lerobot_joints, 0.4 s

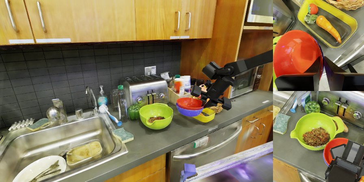R joints -1 99 70 -32 0 48, 422 -3 128, 48 0 -88, -66 -66 -36, 5. Camera -8 577 452, 86 -40 -33, -44 -90 -4
{"j1.pos": -0.7, "j2.pos": 99.1, "j3.pos": 70.2, "j4.pos": -32.0, "j5.pos": -0.5, "j6.pos": 48.0, "grip.pos": 6}

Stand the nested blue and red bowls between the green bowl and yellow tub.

{"j1.pos": -0.1, "j2.pos": 100.9, "j3.pos": 66.6, "j4.pos": -26.7, "j5.pos": 0.0, "j6.pos": 48.6, "grip.pos": 0}
